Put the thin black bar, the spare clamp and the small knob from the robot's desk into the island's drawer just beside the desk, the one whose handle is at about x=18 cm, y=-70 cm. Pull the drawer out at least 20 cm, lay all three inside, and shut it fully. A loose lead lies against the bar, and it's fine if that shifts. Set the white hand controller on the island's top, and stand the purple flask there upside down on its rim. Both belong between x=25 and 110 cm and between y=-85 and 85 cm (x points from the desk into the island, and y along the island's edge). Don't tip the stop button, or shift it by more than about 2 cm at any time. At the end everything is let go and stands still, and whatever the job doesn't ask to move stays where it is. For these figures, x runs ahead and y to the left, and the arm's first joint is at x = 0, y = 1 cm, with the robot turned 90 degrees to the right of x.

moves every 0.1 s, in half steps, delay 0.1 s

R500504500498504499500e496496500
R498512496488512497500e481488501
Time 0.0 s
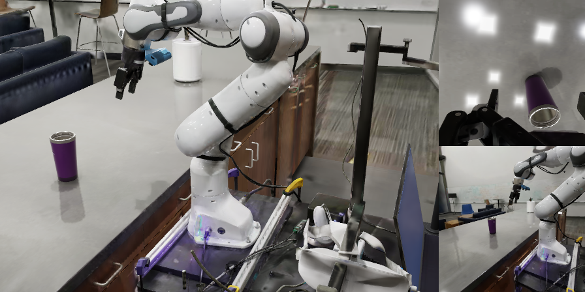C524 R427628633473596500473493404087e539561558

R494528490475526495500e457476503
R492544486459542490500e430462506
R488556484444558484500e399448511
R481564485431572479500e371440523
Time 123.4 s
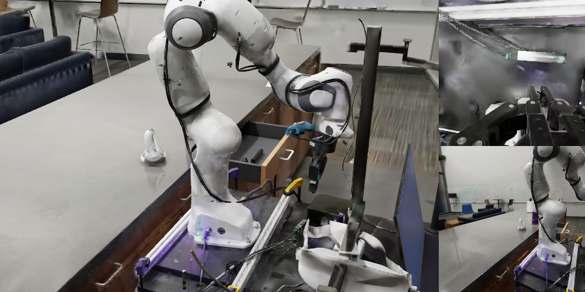C524 R574677574485598485540520589011e485550557

R513488731506496485490e546488552
R476492742509496489490e543488554
R442498750513498489490e536490558
R402498776517498491490e528492560
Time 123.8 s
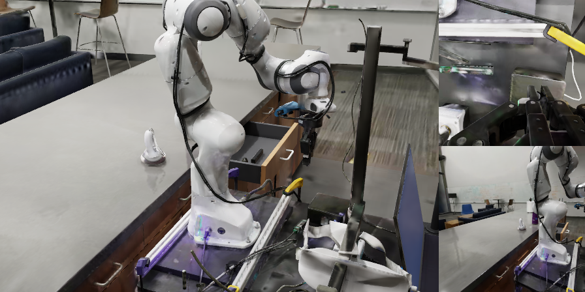C524 R574673611496599487540513591011e488549563

R416502707514498496490e525494549
R395506691514498499490e521496547
R385508672515498502490e519496543
R372508666516498504490e515496543
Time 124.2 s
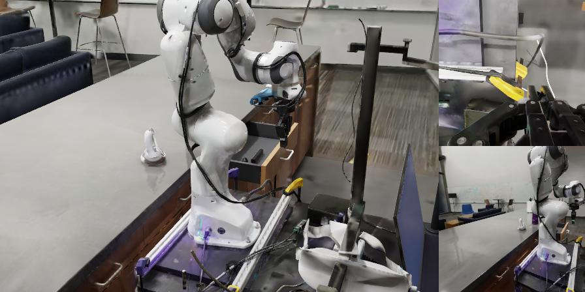C524 R558672643502600493539505592011e488548568

R375510645513498505490e514498540
R406510607509498508490e517498535
R448510567507500508490e518498529
R478508543507502508490
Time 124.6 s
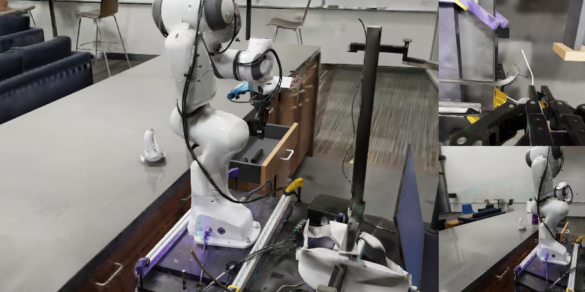C524 R541672660504600498537501593011e487548571

R493508533505502507490
R495508529505502507490
R495506529505502507490
R495506529505500507490
R496506528505500507490
R496506528505500507490
R496506528505500507490
R496506528505500507490
R496506528505500507490
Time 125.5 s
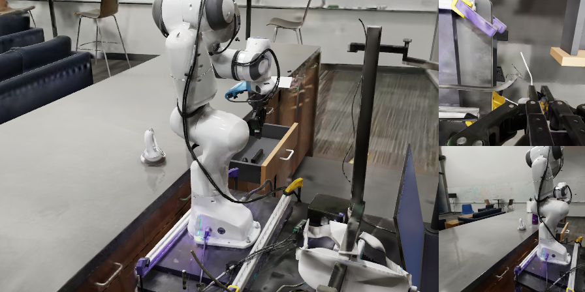C524 R540672661503600498537500593011e488548572

R496506523503500506490
R497506517
R497504510
R497502505
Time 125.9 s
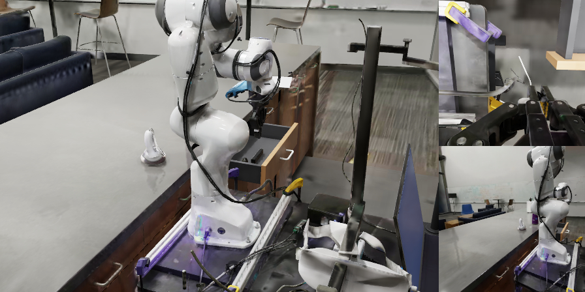C524 R540673664500600500539500592011e489548573

hold
hold
hold
hold
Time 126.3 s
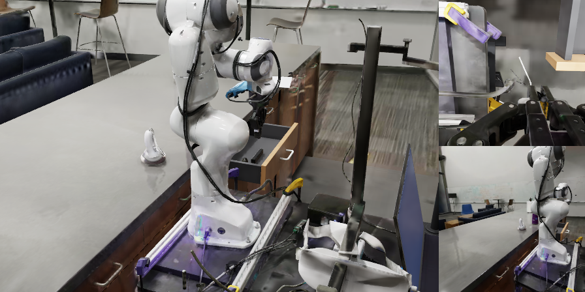C524 R540673664500600500539500592011e490548574

hold
hold
hold
hold
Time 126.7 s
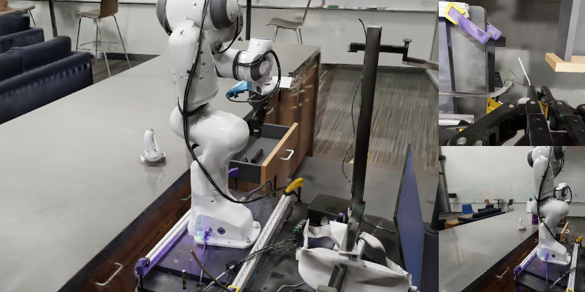C524 R539673664500600500538500593011e490548574

hold
hold
hold
R498508527501500503490
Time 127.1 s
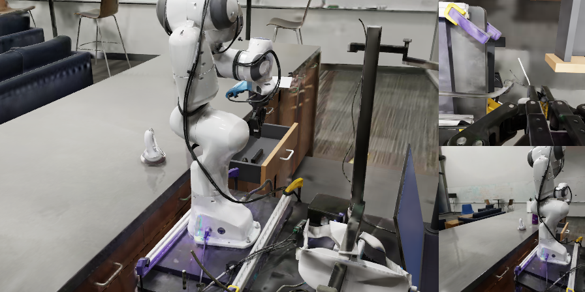C524 R539673665500600500538500593011e490548574

R493518556503500506490
R493522561502500508490
R493532577503500511490
R492536586502500513490
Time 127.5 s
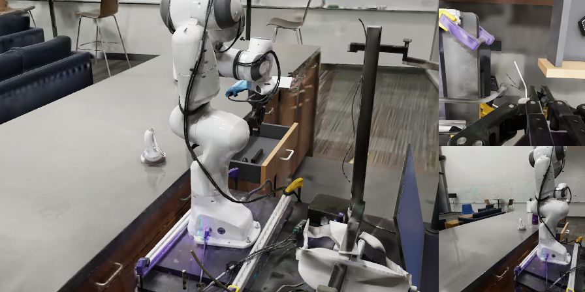C524 R538674670498600502537499593011e493548578

R491540596503500515490
R492534578500500512490
R492536583502500513490
R489536588502500513490
